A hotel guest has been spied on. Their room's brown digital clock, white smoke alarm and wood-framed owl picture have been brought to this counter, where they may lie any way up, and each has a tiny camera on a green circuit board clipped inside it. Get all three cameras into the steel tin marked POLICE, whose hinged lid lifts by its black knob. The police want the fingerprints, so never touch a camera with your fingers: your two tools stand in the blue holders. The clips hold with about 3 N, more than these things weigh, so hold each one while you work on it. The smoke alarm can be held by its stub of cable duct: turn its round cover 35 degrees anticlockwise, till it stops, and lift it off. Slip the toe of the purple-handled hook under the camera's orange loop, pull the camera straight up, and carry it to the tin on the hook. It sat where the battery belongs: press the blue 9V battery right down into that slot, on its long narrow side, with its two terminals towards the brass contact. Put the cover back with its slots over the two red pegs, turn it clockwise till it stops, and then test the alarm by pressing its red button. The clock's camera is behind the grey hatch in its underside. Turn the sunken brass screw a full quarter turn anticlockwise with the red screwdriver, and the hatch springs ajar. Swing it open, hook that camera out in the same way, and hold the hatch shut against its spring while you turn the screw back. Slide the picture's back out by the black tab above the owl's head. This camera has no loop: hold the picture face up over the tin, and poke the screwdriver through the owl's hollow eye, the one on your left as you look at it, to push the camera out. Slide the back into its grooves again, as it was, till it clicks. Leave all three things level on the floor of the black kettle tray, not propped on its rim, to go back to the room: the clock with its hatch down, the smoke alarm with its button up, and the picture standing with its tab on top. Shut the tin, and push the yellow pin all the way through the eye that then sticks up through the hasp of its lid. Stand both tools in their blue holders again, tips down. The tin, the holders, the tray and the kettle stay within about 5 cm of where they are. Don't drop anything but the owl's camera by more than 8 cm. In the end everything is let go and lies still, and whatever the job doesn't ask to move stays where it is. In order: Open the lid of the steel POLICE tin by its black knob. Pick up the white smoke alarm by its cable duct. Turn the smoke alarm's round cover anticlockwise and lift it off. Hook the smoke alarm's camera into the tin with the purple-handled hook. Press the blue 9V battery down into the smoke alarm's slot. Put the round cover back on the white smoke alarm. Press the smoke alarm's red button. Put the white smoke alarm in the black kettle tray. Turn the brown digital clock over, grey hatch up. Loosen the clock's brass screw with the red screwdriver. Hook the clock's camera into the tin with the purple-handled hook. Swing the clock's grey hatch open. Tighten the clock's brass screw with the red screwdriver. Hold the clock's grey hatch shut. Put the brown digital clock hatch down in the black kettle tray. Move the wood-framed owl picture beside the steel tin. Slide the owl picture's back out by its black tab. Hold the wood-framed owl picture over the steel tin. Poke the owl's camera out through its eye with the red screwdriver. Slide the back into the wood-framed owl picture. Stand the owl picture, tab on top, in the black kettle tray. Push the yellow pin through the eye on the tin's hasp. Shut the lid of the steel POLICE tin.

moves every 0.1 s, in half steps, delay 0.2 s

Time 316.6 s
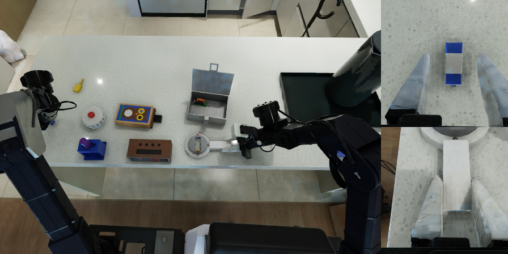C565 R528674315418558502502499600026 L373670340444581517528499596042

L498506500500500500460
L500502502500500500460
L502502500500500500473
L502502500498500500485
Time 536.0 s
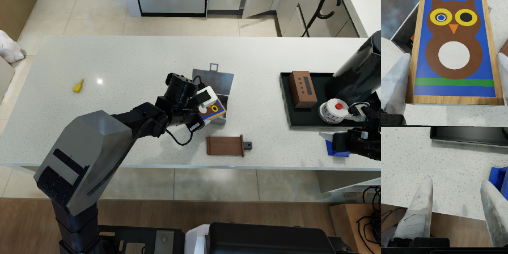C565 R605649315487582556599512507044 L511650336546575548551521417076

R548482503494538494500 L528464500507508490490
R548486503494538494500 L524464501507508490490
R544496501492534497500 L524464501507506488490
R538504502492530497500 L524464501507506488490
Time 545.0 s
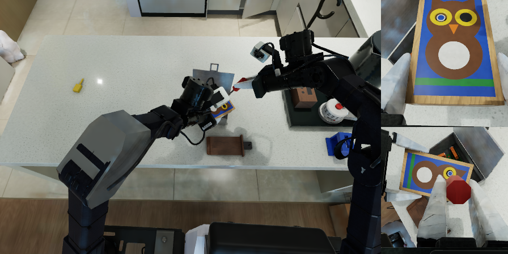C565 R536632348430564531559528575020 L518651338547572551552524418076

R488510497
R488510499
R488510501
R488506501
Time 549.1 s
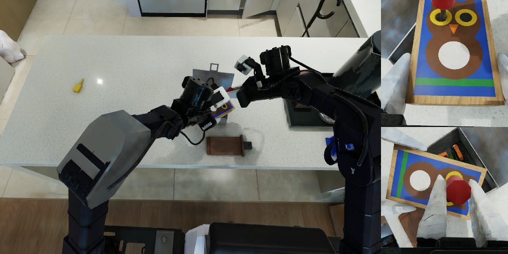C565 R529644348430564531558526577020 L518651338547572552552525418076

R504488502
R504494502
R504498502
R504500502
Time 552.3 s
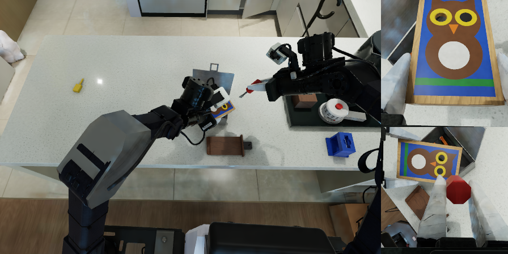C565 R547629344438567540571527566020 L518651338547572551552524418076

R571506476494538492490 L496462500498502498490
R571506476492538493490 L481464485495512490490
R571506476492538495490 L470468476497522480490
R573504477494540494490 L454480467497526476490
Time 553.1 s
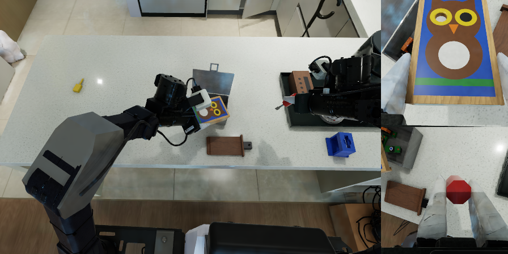C565 R573633334470577556595524518020 L509647330566567535537513408076

R573506475492538493490 L448498461494530474490
R571506474492538495490 L448520465493526478490
R571508474492538495490 L452536467493524478490
R573508473492538493490 L462556472491520483490
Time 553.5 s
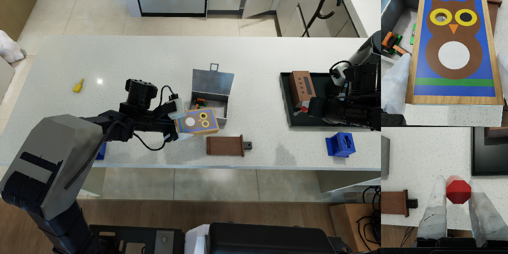C565 R588634330490582556597520488020 L497647322583554515515505401076

R573508473492540493490 L471568478491514487490
R571506474492540495490 L481568481493512488490
R571506474492538495490 L483566483493510490490
R571506474492538493490 L489558489496506492490
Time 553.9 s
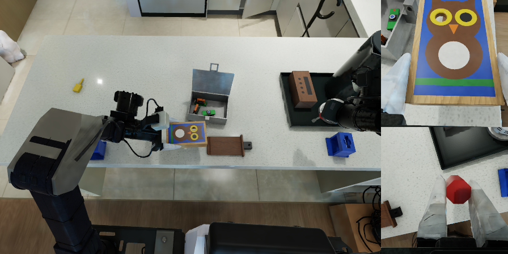C565 R600636326506585552593515465020 L492658318588548505504502400076

R573506473492540493490 L496550494496502494490
R571506474492538495490 L502534496
R569506474492536495490 L504522496
R545504485494524496490 L504508498
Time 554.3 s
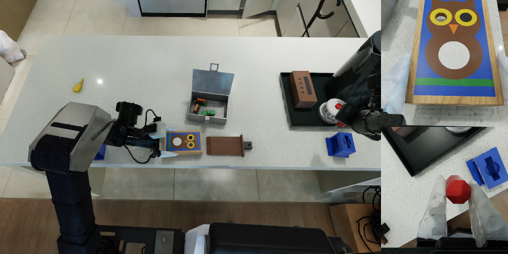C565 R613638320522588543581508442020 L489670316589546501502499400076

R537504488496522496490 L502504496
R537504488496522496490 L502504496
R539506486496522496490 L502504496
R531504490498516496490 L502504496
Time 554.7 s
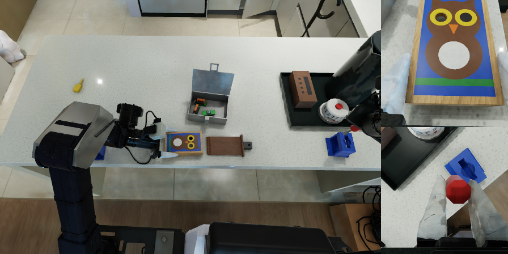C565 R622639316532589534569503428020 L490670316590544501501499400076

R522508493498510498490 L502504496
R514514495498506498490 L502504496
R510516497 L502504496
R508518498500506500490 L502504498
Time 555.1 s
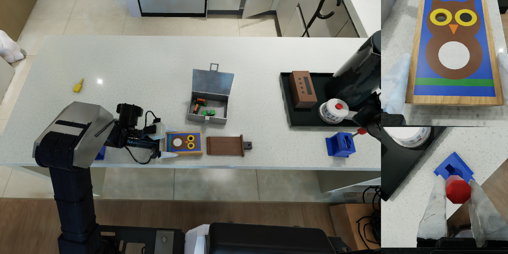C565 R626640315535588530564501423020 L490670316590543500501499400076

R508516498 L500504498
R510516497 L500504498
R508512498 L500504498
R506506498
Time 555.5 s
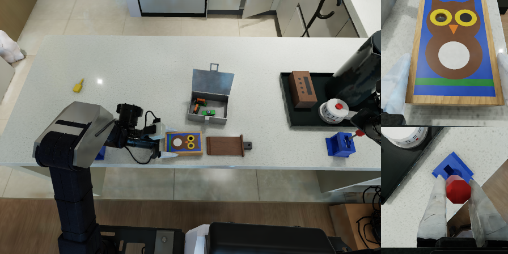C565 R626643315536589530563501422020 L490670316590543500501499400076

R506502498
R506500500
R506500500
R506500500
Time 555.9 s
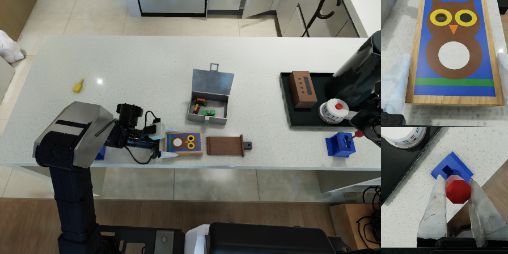C565 R627644315536589529563500422020 L490670316590543500501499400076

hold
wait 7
R498514498
R498528498500502498490
R498542496
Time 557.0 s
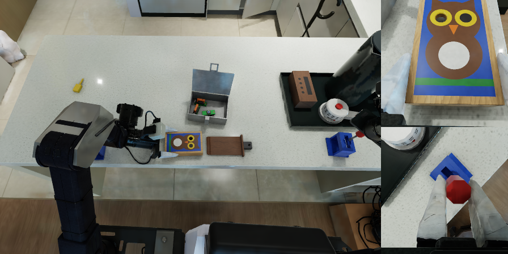C565 R627644315536588530562501422020 L490670316590543500501499400076

R496542498
R496538498
R496524500
R496520500
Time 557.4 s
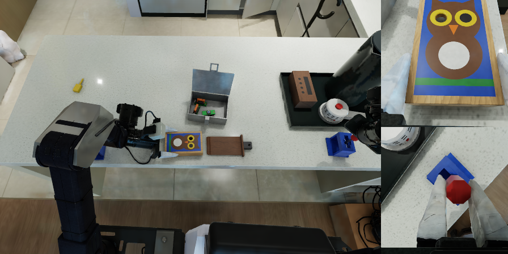C565 R628652315538588529561500421020 L490670316590543500501499400076

R496518500
R496518498
R496516500
R496510500
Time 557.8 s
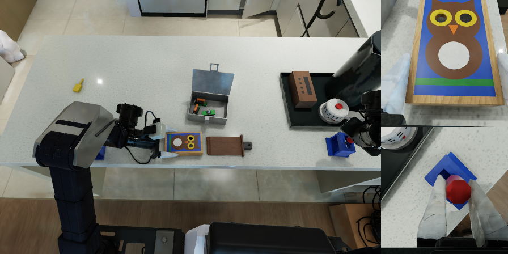C565 R628655315538588529561500421020 L490670316590543500501499400076

R496510500
R496512500
R496512500
R496508500
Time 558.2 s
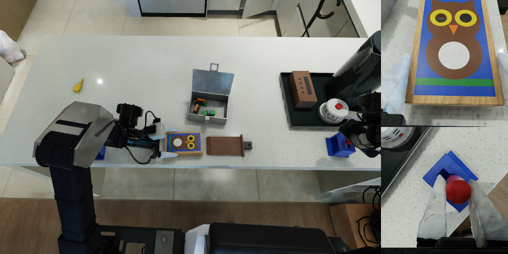C565 R628658315538588529561500421020 L490670316590543500501499400076

R496506500
R496504500
hold
hold
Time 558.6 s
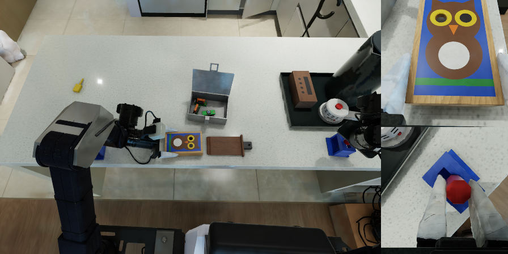C565 R628659315537588529561500421020 L490670316590543500501499400076

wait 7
R500500500500500500523 L502504498500500504490
R500500500500500500523 L504506498500502508490
R500470500500500500519 L504506498500502508490
R500440500 L502506498
R500444506 L502504498
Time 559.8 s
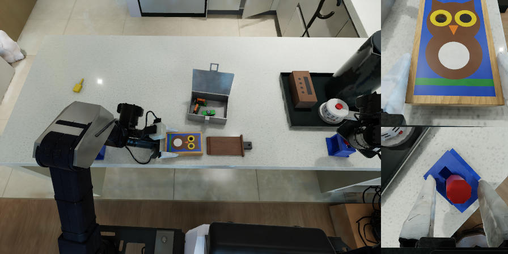C565 R627658314537589527561498421041 L490671316590545500500500400076

R498442506506496500500 L502504498
R494440500502492500500 L502504498
R480448499504480502509 L502504498
R466460506512468503509 L502504498
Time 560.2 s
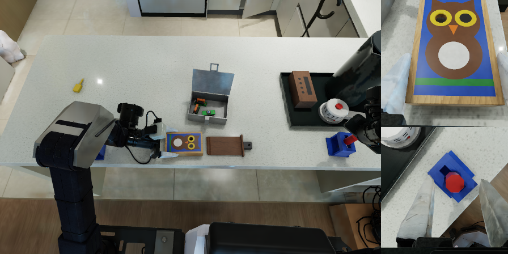C565 R627649314537588528562499422042 L490671316590545500500500400076

R460478502510464503510 L502504498
R462488500510464503506 L502504498
R462496500510464503500 L502504498
R462502498510464503500 L502504498
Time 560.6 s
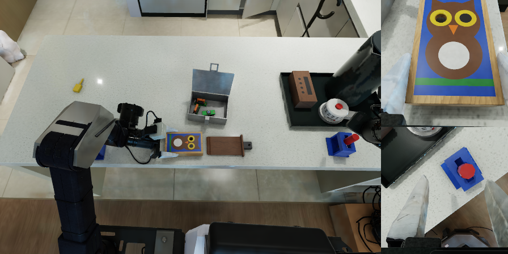C565 R620642315528587541578505437053 L490671316590545500500500400076

R460508498508464503500 L502504498
R462512498508464503500 L502504498
R462514498510464503500 L502504498
R462516498510466503500 L502504498
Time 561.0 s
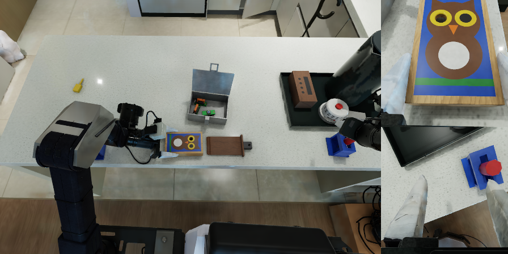C565 R612642316513584552591510461055 L490671316589545500500500400076

R462516498508464503500 L502504498
R462516498508464503500 L502504498
R462516498508464503500 L502504498
R462516498508464502500 L502504498
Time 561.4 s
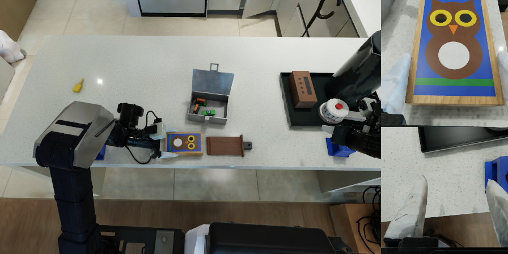C565 R603645316494580559598515490055 L490671316589545500500500400076

R464516498508466502500 L502504498
R462516498508464503500 L502504498
R462518498508464503500 L502504498
R462520500508464503500 L502504498
